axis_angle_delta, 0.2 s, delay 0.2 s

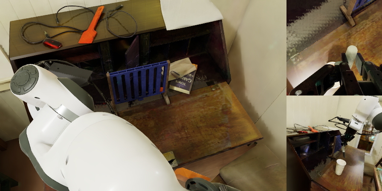R 463 62 241, 31 -21 -93, -58 -82 0, 19. Camera -4 4 908, 55 -20 -81, -34 -94 0

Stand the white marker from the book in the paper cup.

position: 0.7 2.2 -0.1; rotation: -0.14 -0.49 0.86 3.9; gripper: 0.0
